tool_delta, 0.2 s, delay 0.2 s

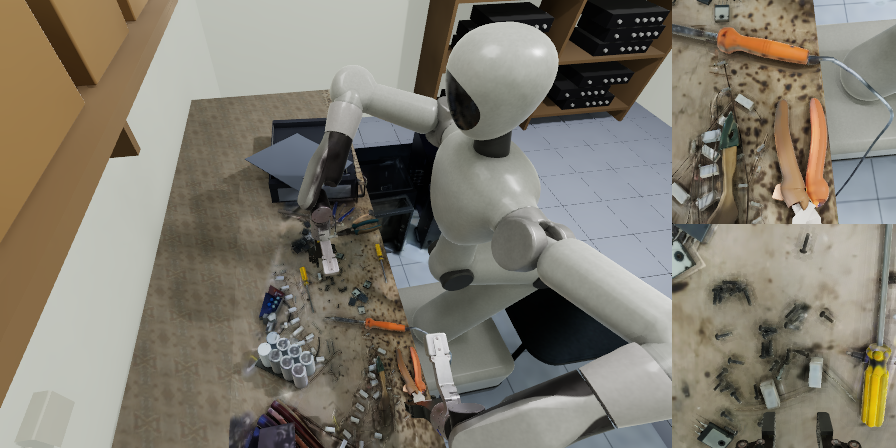R -43 930 653, 1 100 -4, -97 0 -24, 28. L 200 872 220, -6 90 43, 99 1 13, 48. Camera 990, 0 75 66, 100 0 0

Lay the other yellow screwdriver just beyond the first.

R501537499500501499500 L500500500500500500501
